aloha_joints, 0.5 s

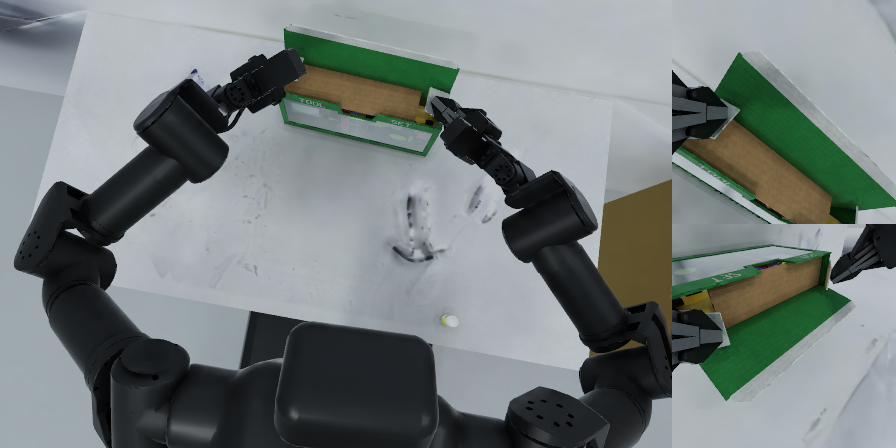R joints -26 -44 37 -117 -14 37 18, 527 -94 223, 67 58 -47, 75 -50 44, 0. L joints 145 131 145 -118 21 61 -21, 547 190 224, 65 -35 -68, -71 -60 -37, 0. Camera 153 29 1191, 13 3 -99, 17 -98 0
[2.524, 2.293, 2.522, -2.062, 0.370, 1.067, -0.359, 0.00, -0.449, -0.768, 0.646, -2.048, -0.252, 0.647, 0.307, 0.00]

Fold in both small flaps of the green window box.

[2.519, 2.308, 2.480, -2.047, 0.388, 1.050, -0.309, 0.00, -0.456, -0.736, 0.682, -2.019, -0.228, 0.648, 0.293, 0.00]
